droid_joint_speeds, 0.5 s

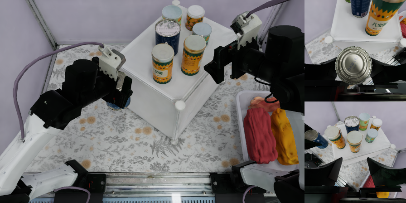R joints 18 68 104 -60 -16 -6, 255 -173 442, 76 54 -36, 58 -82 -1, 86. L joints -39 60 76 -44 -2 0, 243 124 337, 73 -49 -47, -58 -81 -5, 84. Camera -178 4 945, 51 2 -86, 1 -100 -2

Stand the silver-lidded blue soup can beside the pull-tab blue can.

[0.00, 0.00, 0.00, 0.00, 0.00, 0.00, 0.00, 0.35, 0.91, 1.41, -0.21, 0.30, 0.07, 0.50]
